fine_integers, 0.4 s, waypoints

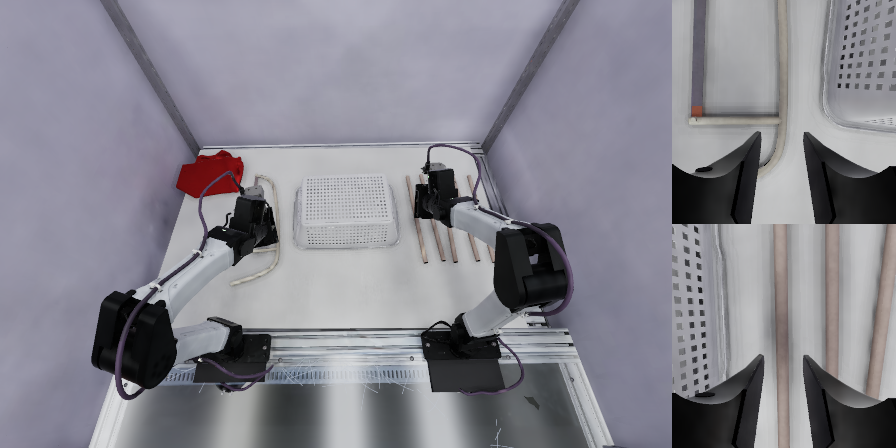R 398 -255 77, 67 0 -74, 0 -100 1, 30. L 302 223 106, 66 -1 -75, 11 -99 12, 34. Camera -114 14 860, 51 1 -86, -1 -100 -2
39838,-25517,7660,29265,105,11252,2958,30172,22340,10604,28646,2221,10844,3434

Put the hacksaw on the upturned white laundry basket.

40592,-25448,8050,29221,218,11726,2968,30172,22340,10604,28646,2222,10845,3348
